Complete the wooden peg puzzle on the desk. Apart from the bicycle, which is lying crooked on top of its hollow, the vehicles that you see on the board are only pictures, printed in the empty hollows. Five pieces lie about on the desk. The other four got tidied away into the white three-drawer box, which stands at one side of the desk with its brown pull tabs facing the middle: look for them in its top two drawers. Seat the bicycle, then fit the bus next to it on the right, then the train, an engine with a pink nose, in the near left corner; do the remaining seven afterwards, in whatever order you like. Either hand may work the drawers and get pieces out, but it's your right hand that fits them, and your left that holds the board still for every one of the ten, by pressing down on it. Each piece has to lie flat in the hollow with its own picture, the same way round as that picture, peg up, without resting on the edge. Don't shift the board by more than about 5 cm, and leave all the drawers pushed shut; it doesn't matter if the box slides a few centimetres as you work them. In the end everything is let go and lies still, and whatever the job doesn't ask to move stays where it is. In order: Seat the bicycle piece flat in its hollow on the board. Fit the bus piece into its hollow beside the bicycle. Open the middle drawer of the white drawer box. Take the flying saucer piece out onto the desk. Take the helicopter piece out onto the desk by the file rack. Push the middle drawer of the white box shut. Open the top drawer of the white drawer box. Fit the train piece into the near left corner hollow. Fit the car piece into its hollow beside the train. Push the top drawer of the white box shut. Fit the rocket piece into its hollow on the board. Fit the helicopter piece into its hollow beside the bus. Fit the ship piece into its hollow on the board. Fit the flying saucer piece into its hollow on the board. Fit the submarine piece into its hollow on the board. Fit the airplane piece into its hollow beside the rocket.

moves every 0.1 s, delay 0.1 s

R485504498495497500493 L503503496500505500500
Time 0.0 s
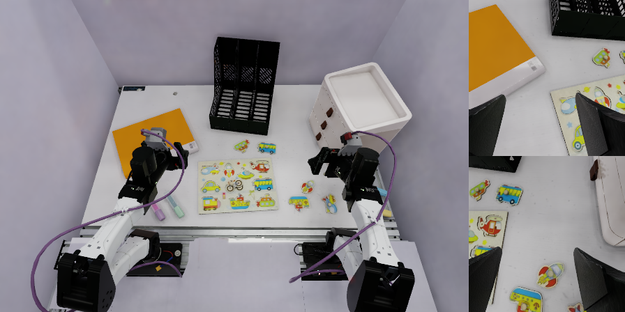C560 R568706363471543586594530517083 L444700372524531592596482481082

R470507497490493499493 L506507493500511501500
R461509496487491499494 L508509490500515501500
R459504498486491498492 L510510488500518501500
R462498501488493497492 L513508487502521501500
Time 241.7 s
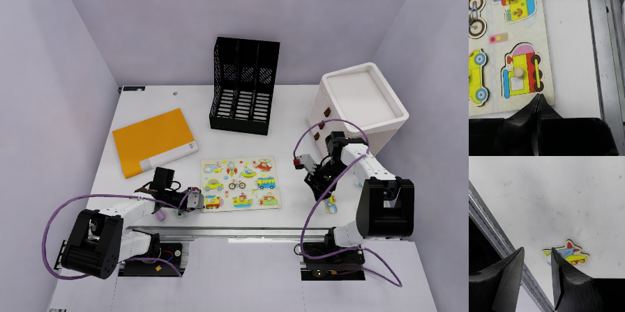C560 R568726335461591488544530585030 L468737330585553503495513401000

R520502494507498506500 L492510497498498506500
R513504493506496505500 L492510497497498506500
R509506492505497505500 L492510497497497506500
R506506495505497504500 L492510497497497506500
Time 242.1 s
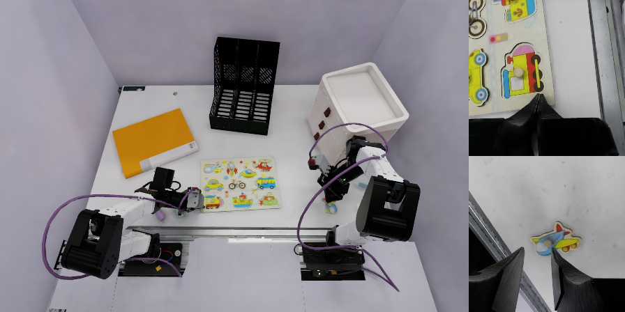C560 R576727335457590493546528584030 L468737330585553503495513401000

R505506497504498503500 L492510497497497506500
R505506498504498503500 L492510497497498506500
R505506498504499503500 L492510497497498506500
R506507498503499503500 L492510497497498506500
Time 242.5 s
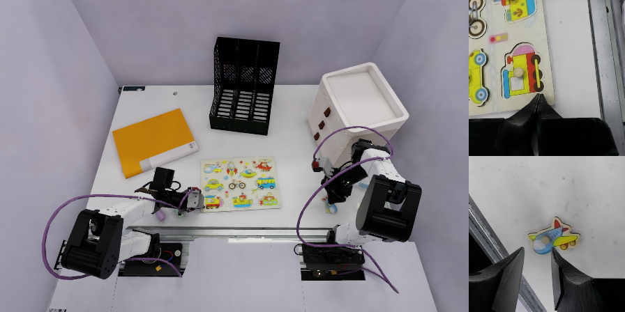C560 R579729334455589495545527585030 L468737330585553503495513401000

R504506498503499502500 L492510497497497506500
R501504498503498502500 L492510497497497506500
R499502498503498502500 L492510497497498506500
R498501498502499502500 L492510497497498506500
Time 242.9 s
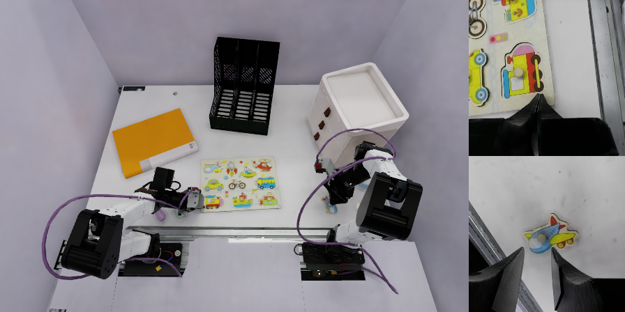C560 R581731334454589496545527585030 L468737330585553503495513401000

R498501498 L492510497497498506500
R498501498 L492510497497498506500
R498500498 L492510497497497506500
L492510497497497506500
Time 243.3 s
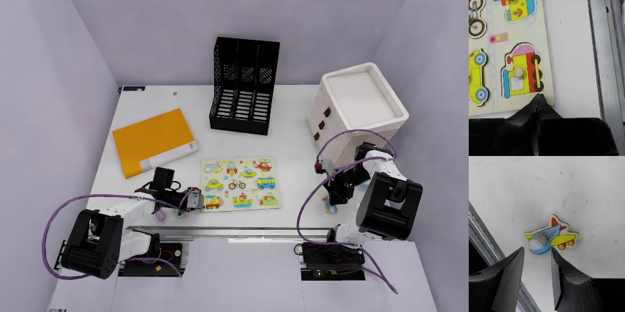C560 R580731333453588496544527585030 L468737330585553503495513401000

L492510497497497506500
L492510497497498506500
L492510497498498506500
L492510497497498506500
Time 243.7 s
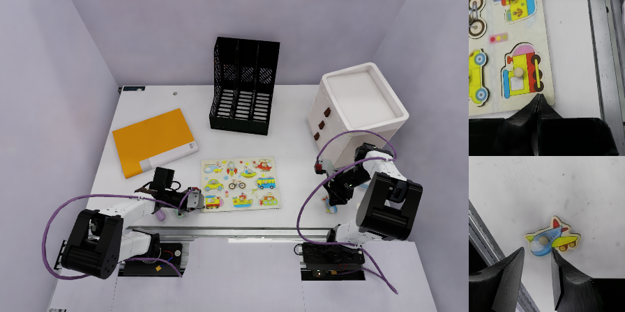C560 R580731333452588496543527586030 L468737330585553503495513401000

L492510497497497506500
L492510497497497506500
L492510497497498506500
L492510497497498506500
R501507499 L492510497497498506500
R502514499 L492510497497497506500
R502518499 L492510497497497506500
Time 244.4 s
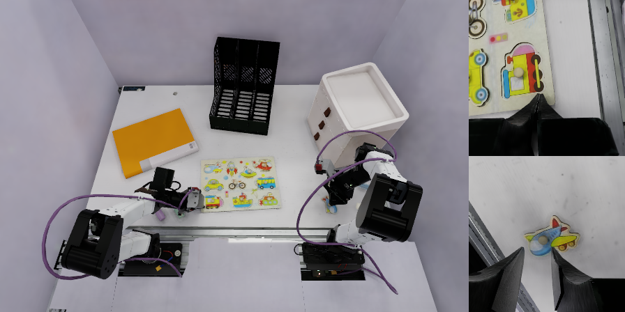C560 R580732333452588497544526586030 L468737330585553503495513401000

R502518501 L492510497497497506500
R502515503 L492510497497498506500
R501513503 L492510497498498506500
R501509503 L492510497497498506500
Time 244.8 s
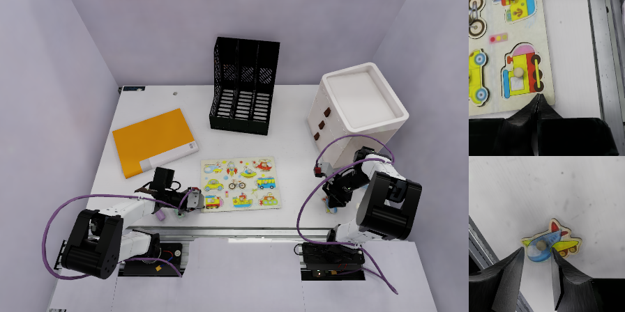C560 R580736332452588498544526586030 L468737330585553503495513401000

R501507501 L492510497497497506500
R500505500 L492510497497497506500
R500504499 L492510497497497506500
R500504499498499500494 L492510497497498506500
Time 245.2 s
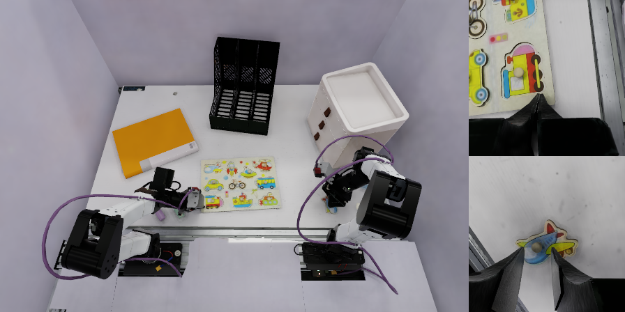C560 R580737333453588499544525586030 L468737330585553503495513401000

R500504499498499500494 L492510497498498506500
R500503499 L492510497497498506500
R500502500 L492510497497497506500
L492510497497497506500
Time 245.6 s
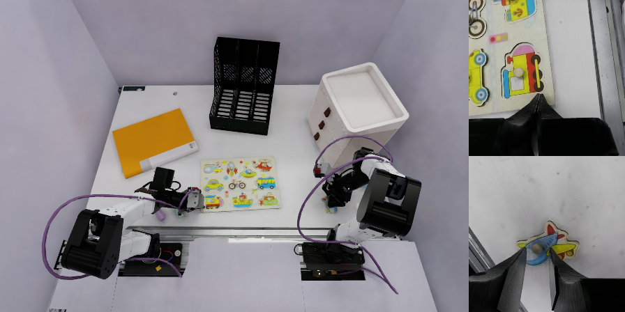C560 R580737333452588497544526586025 L468737330585553503495513401000

L492510497497498506500
L492510497497498506500
L492510497497498506500
L492510497497497506500
L492510497497497506500
L492510497497497506500
R501500500500500499475 L492510497497498506500
R501500500500500499475 L492510497497498506500
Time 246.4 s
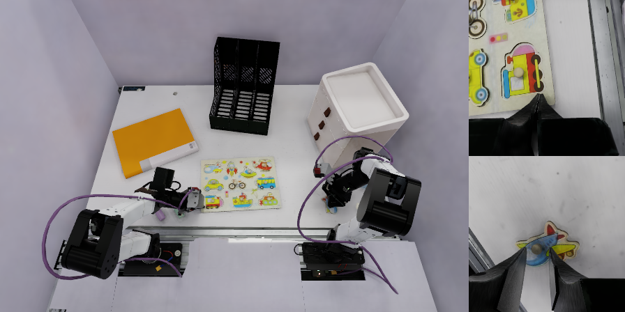C560 R580737333452588497544526586025 L468737330585553503495513401000

R501500500500500499485 L492510497497498506500
R501500500500500500489 L492510497497497506500
R501500500500500500489 L492510497497497506500
R500500500500500500489 L492510497497497506500
R500486499 L492510497497498506500
R500473499 L492510498498498506500
R485462505500506500490 L492510497497498506500
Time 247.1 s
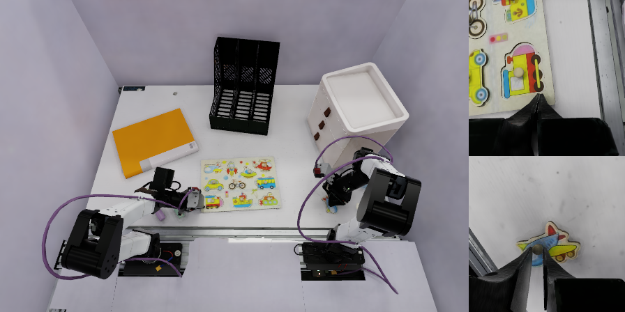C560 R580737332452588497544527586012 L468737330585553503495513401000

R470454513502512500490 L492510497497498506500
R456464516501518501490 L492510497497497506500
R450475515499523503490 L492510497497497506500
R451486517498526505490 L492510497497497506500
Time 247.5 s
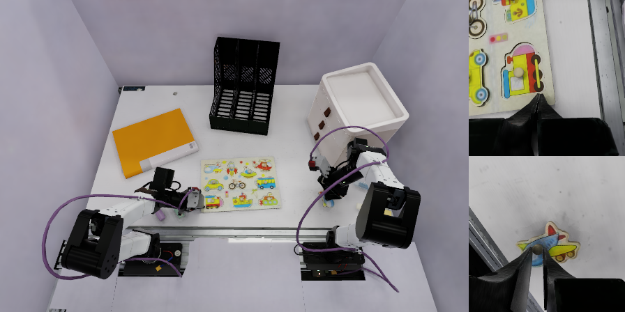C560 R573728335455590500548524584012 L468737330585553503495513401000

R452491522500528505490 L492510497497498506500
R451493524501528505490 L492510497497498506500
R451494523502528505490 L492510497497498506500
R452494524502528504490 L492510497497497506500
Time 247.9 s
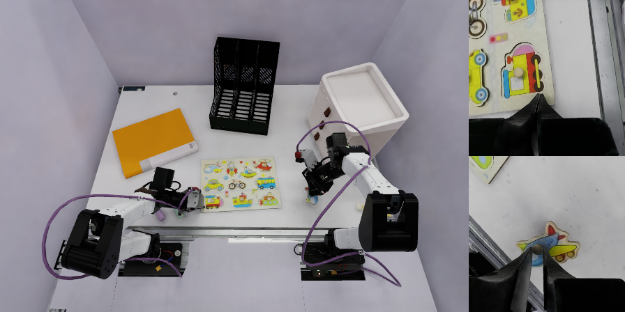C560 R561726339456590505561526575012 L468737330585553503495513401000

R453495525502528503490 L492510497497497506500
R455494527503528503490 L492510497497497506500
R455494528504528503490 L492510497497498506500
R455494530503528503490 L492510497497498506500
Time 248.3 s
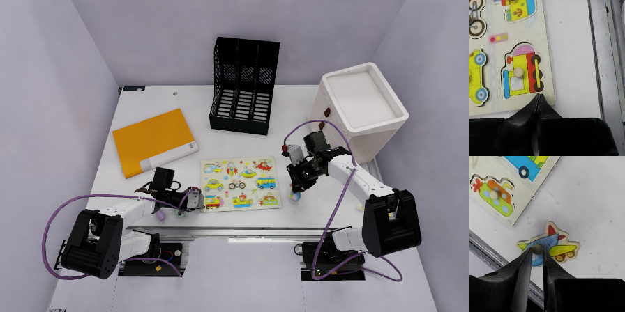C560 R545726343458589514575526560012 L468737330585553503495513401000

R455493532504528503490 L492510497497498506500
R452489535505528503490 L492510497497497506500
R450485539507528504490 L492510497497497506500
R449483539508527505490 L492510497497497506500
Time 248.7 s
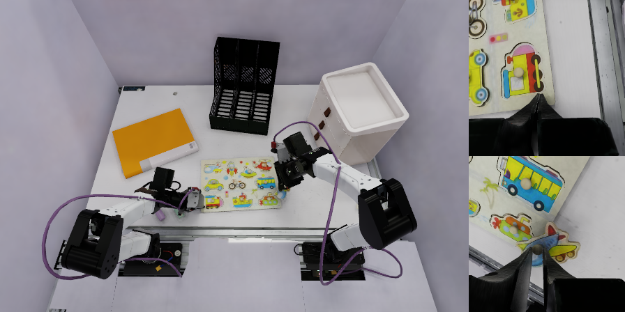C560 R535728345463591518585526546012 L468737330585553503495513401000

R450484538507527505490 L492510497497498506500
R450484537507527505490 L492510497497498506500
R450483536507527505490 L492510497497498506500
R449483536507527505490 L492510497497497506500
